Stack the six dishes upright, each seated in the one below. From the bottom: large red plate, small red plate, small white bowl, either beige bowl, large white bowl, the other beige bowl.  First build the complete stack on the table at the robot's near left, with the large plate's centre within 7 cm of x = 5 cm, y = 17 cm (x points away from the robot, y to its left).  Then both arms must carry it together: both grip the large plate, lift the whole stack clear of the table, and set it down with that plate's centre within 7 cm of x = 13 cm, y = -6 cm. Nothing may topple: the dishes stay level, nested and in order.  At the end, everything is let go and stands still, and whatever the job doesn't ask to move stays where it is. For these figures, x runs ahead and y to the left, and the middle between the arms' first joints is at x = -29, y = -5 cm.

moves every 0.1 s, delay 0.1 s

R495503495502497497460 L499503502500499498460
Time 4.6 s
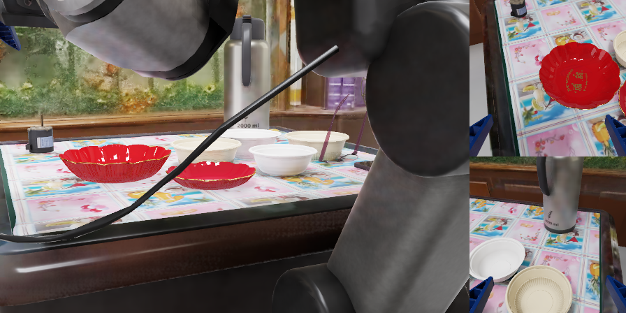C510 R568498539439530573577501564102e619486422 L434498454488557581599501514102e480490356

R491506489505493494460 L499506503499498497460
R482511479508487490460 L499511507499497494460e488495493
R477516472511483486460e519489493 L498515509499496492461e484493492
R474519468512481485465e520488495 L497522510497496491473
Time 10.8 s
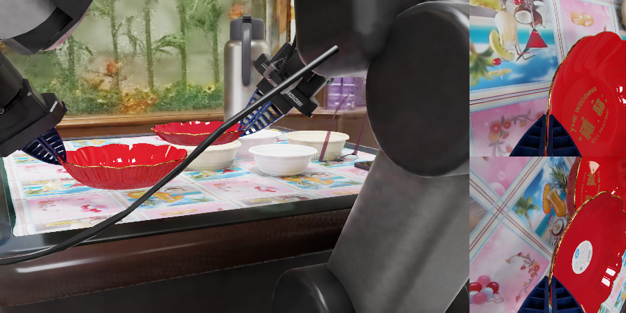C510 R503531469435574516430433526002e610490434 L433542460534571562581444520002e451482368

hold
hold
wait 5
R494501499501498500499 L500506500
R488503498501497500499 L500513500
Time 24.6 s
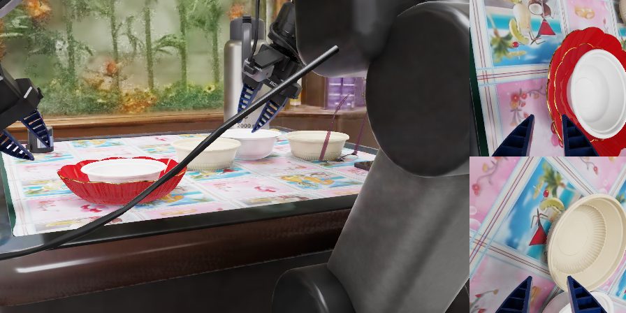C510 R506534516456588516423453544032e599466482 L428536450533571562581444520025e447475359

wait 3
R494508502
R488517505
R485525505
R485528506
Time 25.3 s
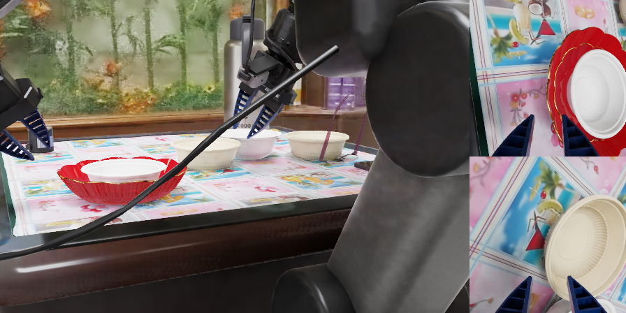C510 R503539517455588516424453545032e595467481 L428536450533571562581444520025e447475359

R489523504
R492516503
R496507501501499500468
R498502500501499500468
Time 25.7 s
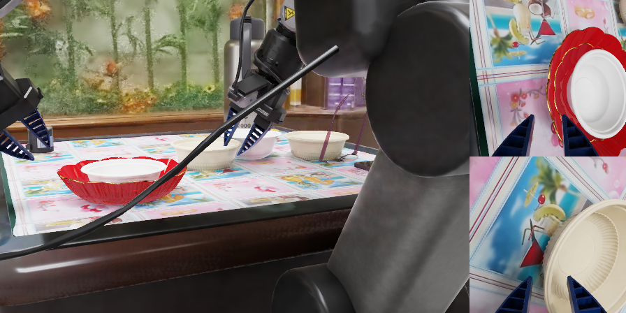C510 R499546519455588516424453545017e590469480 L428536450533571562581444520025e447475359

R499500500500500500483
hold
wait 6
R495495491500498500496
R490489483
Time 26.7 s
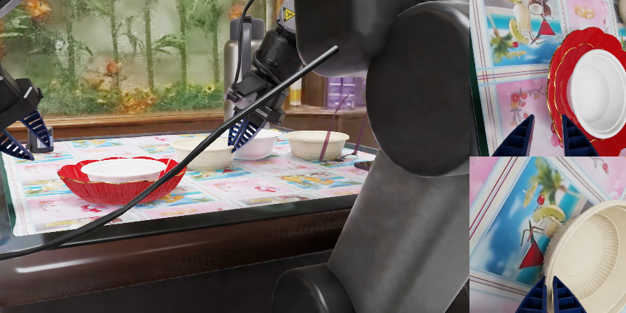C510 R499546518456588516423454545005e589469480 L428536450533571562581444520025e447475359

R483474470500494500496
R479463460500490500496
R474464452500488501496
R473472448500487501496
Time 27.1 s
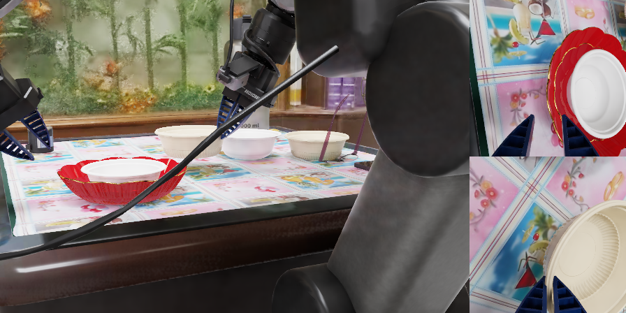C510 R493536505455589511419455538005e588468481 L428536450533571562581444520025e447475359

R471484444500486501496
R470492443500487501496
R472497444500487500496
R473498447500487500496
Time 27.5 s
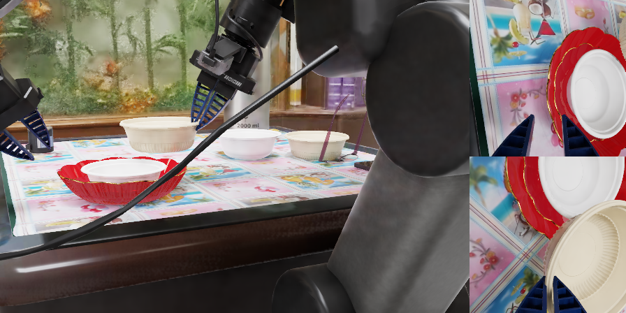C510 R480530480454589501413455521005e579469479 L428536450533571562581444520025e447475359

R477499457500490500496
R481500466500492500496e480492500
R488499478500494500496e486489505
R492499486501496500496
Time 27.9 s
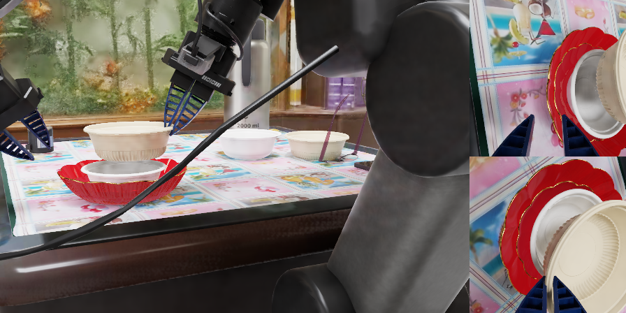C510 R472530465454589495411455510005e571468477 L428536450533571562581444520025e447475359

R496500494
R498500498
hold
hold
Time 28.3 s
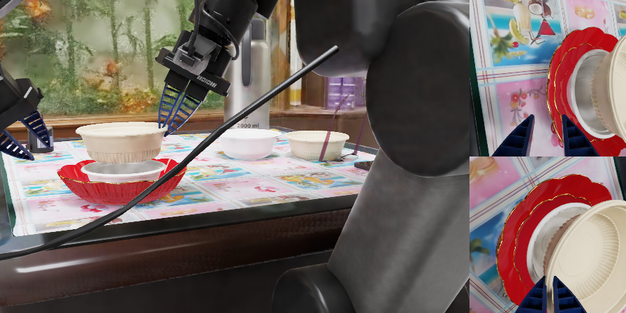C510 R471530464454589495411455509005e569467477 L428536450533571562581444520025e447475359

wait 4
R500509500500500501496
R500518500
R502523500500500501496
R501520499
R502514498e501500500
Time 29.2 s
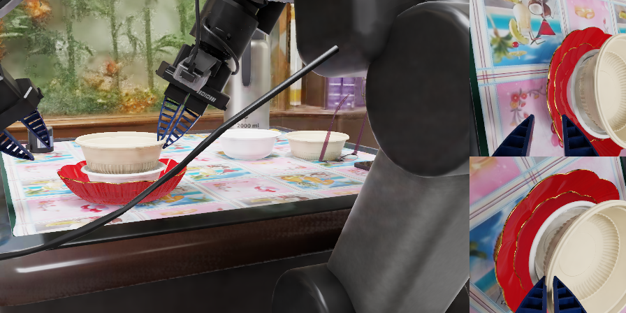C510 R471536464452588496413452509005e570469476 L428536450533571562581444520025e447475359

R501508498e499497503
R500503500500500500518
R501501500500500500518
R501501500500500500512
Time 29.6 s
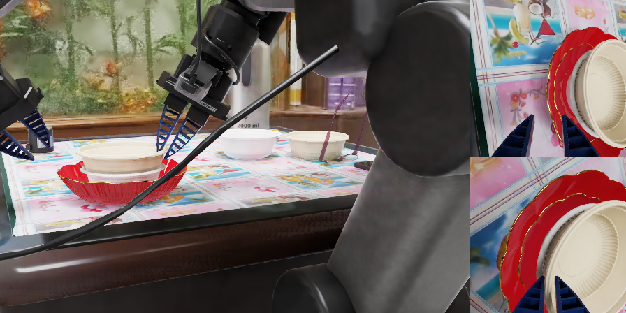C510 R471539464452587495413452508020e570469476 L428536450533571562581444520025e447475359

hold
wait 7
R504490501
R509480501
R516474511500504501510
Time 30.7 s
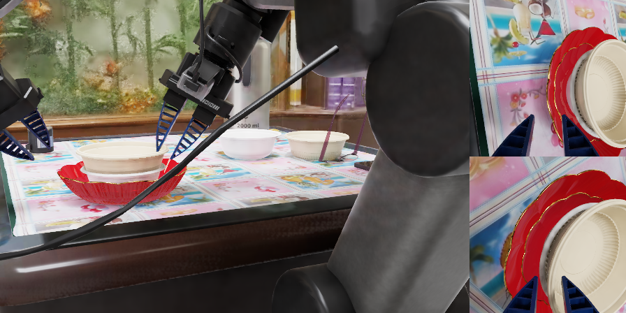C510 R473536464452588495412453509021e573468478 L428536450533571562581444520025e447475359

R522473521500508501510
R530486540500515502506
R533497552501521503500
R538504557501523502500
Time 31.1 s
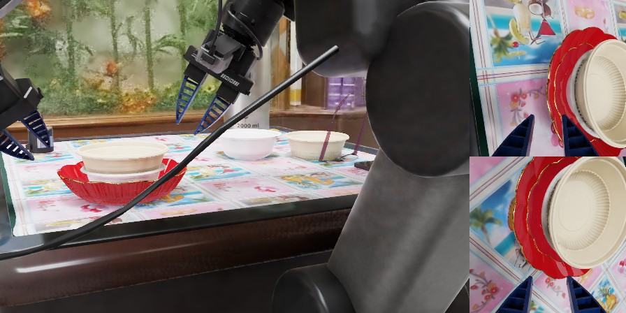C510 R484530479450586507418450527031e584467481 L428536450533571562581444520025e447475359

R537503555500523502500
R537504556500523502500
R536504556500523502500
R536503557501523502500
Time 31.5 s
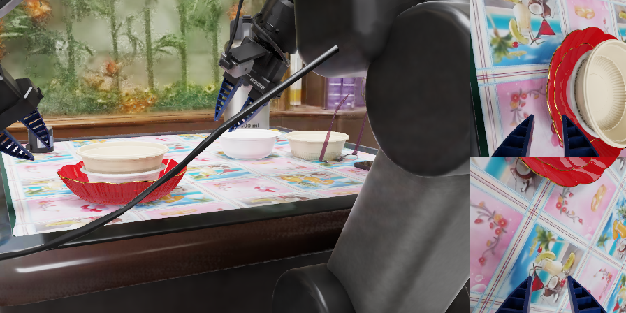C510 R499531502452585523432447552031e597467481 L428536450533571562581444520025e447475359

R537503558501523502500
R535504553500522502500
R533504550500521502500
R527503541501517502500
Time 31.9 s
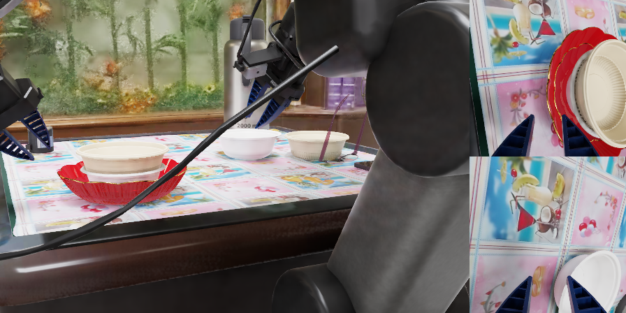C510 R511532521458583537451445568031e604467480 L428536450533571562581444520025e447475359

R522502534501513501500
R514501522500509500500
R510500516500506500500
R504499507
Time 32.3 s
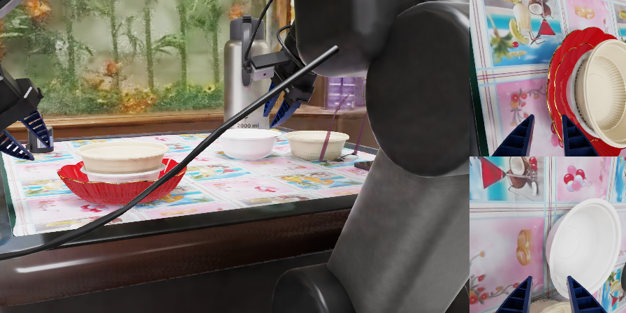C510 R519533533464582544464444575031e605467479 L428536450533571562581444520025e447475359

R501499503e500503497
hold
hold
hold
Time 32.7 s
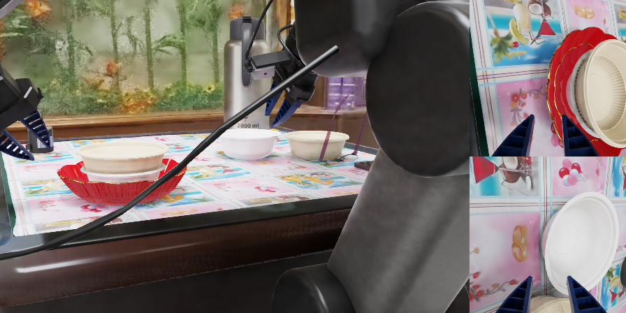C510 R520533534464582545465444575031e605468479 L428536450533571562581444520025e447475359

hold
R496509504
R491518509
R489524512
R489526514
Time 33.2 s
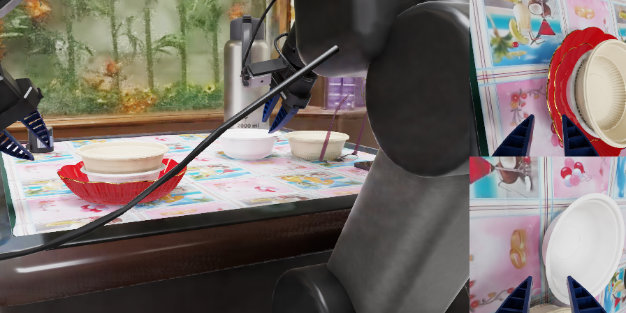C510 R517539537464582544465444575031e601469479 L428536450533571562581444520025e447475359

R492520511
R494514507
R496506504500500500468
R498502501500500500468
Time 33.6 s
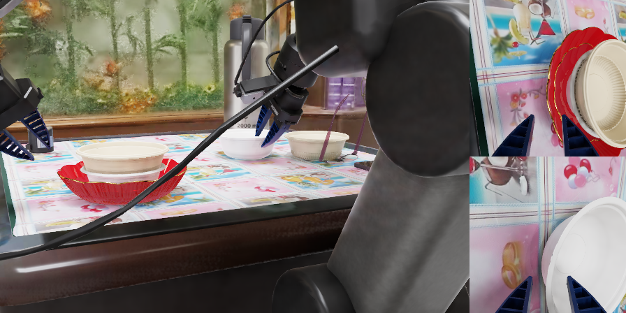C510 R515545541464582544465444575024e596471478 L428536450533571562581444520025e447475359

R499499500500500501483
R499499500500500501495
R499500500500500500495
R500500500500500500495
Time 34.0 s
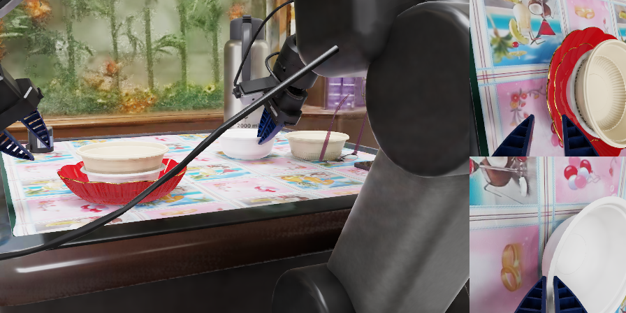C510 R515545541464582544465444575006e596470479 L428536450533571562581444520025e447475359

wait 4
R497493493500497500495
R493486486500495500495
R487475473500490500495
R483466463500486500495
R480461458501484500495
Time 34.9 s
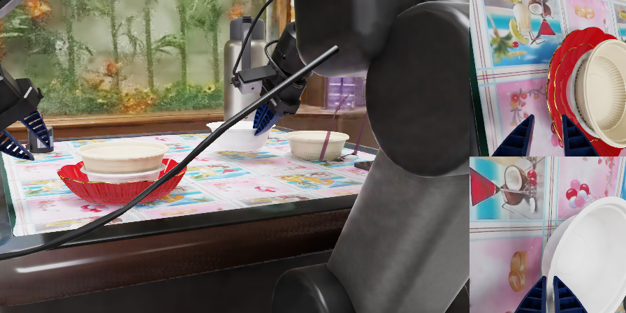C510 R510536531459582539456445571006e599469480 L428536450533571562581444520025e447475359

R478461458501484500495
R475469455500483500495
R474476453501482500495
R473486450501481500495
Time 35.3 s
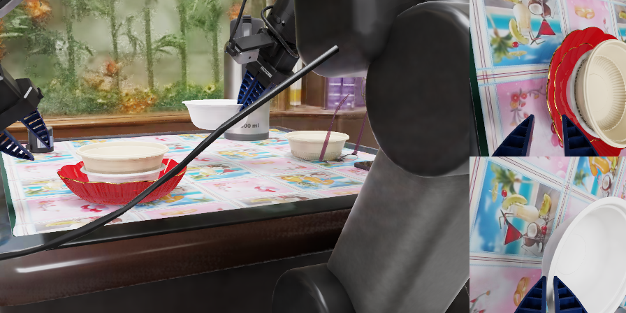C510 R501523513451582529440444558006e599466482 L428536450533571562581444520025e447475359

R471493448500480500495
R471499449499480500495
R471499450500480500495
R470499450500480500495
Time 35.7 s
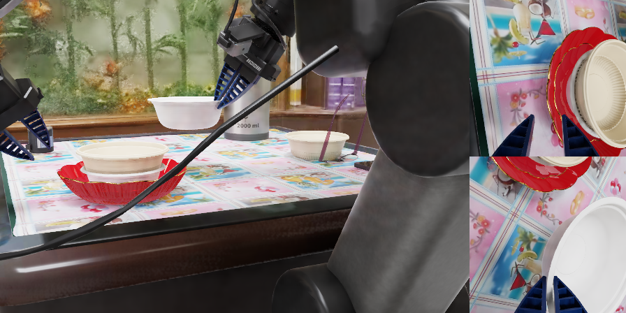C510 R490522492445582514426444539006e593466483 L428536450533571562581444520025e447475359

R468499449500480500495
R470499454500482500495
R472500457500483500495
R476500466500486500495
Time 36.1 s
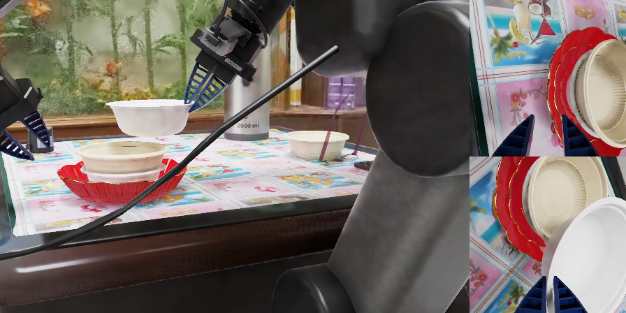C510 R478522473443582499419444518006e583466482 L428536450533571562581444520025e447475359

R480500472500489500495
R486500481500493500495
R491500486500495500495
R496500494
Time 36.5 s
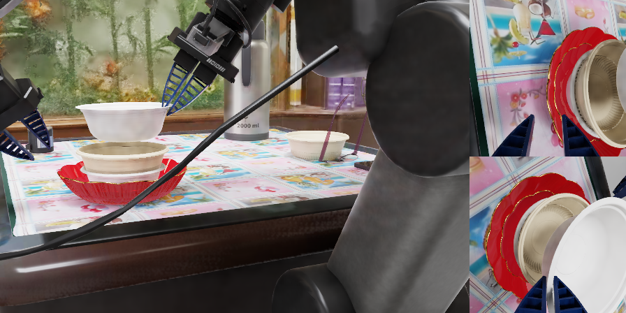C510 R472522465444582493417444508006e577466481 L428536450533571562581444520025e447475359

R498500498
hold
hold
hold
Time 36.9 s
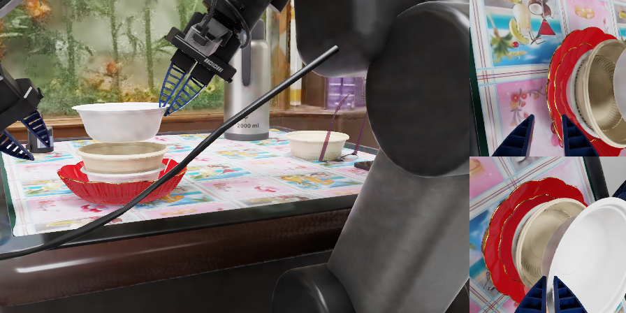C510 R471522464444582492417444508006e576466481 L428536450533571562581444520025e447475359

R500509499
R500517499500500502495
R501525499
R502528499501500501495
R501523500
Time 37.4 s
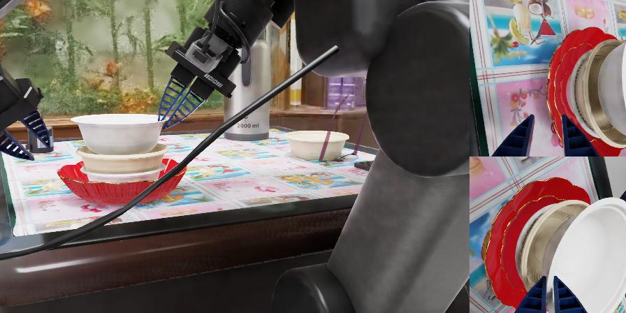C510 R471528464442581493419442507006e577468479 L428536450533571562581444520025e447475359

R502517499
R501507500500500501518
R502501500500500501518
R502498501500500500513
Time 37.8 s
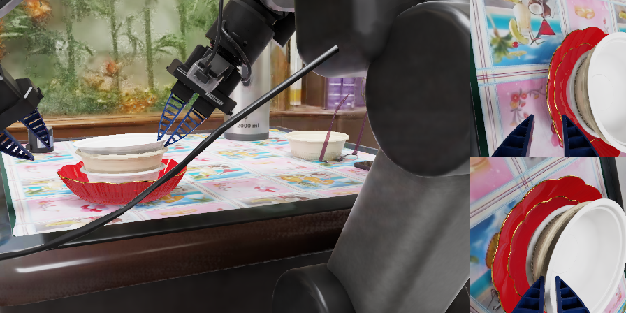C510 R471534464441580493419441507015e579471477 L428536450533571562581444520025e447475359

R502498501
R502498501
hold
hold
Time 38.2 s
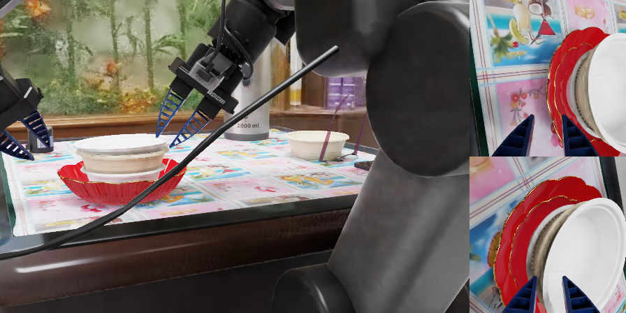C510 R472533464441580493419441506023e580470478 L428536450533571562581444520025e447475359

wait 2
R505491501
R511481502
R518478511500507500509
R524481520499515500509
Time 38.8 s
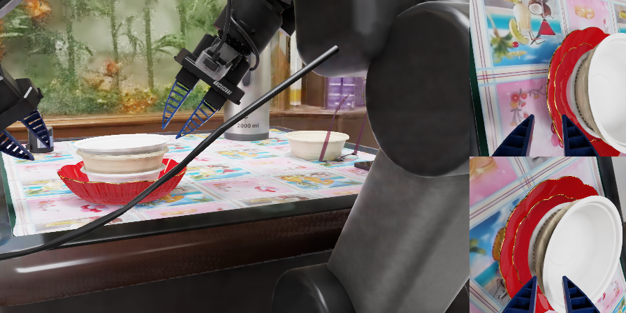C510 R476527466441581495419442511027e583470479 L428536450533571562581444520025e447475359

R527492527499522500505
R527501531498527500500
R527506531497528500500
R527505532497528500500
